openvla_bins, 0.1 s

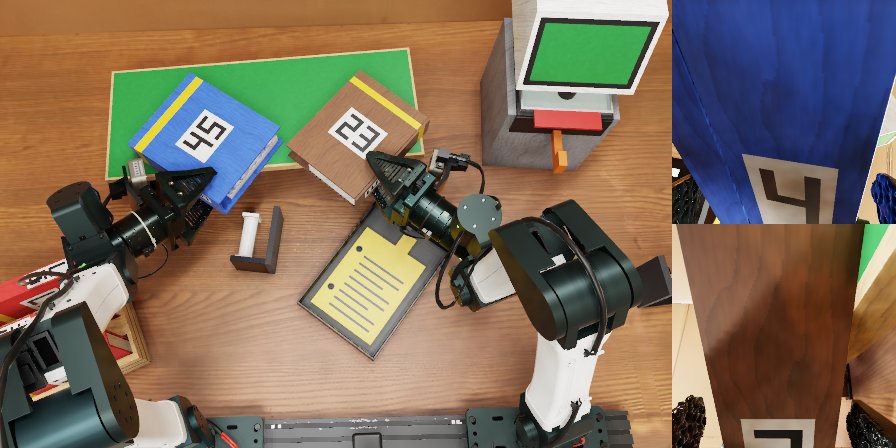R 57 -81 863, -77 -60 23, 3 33 94, 70. L -193 -49 853, 72 -53 45, 18 -48 -86, 81. Camera 931, -2 -33 -94

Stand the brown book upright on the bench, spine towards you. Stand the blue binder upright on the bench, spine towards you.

128 128 128 128 128 128 184 128 128 128 128 127 128 215
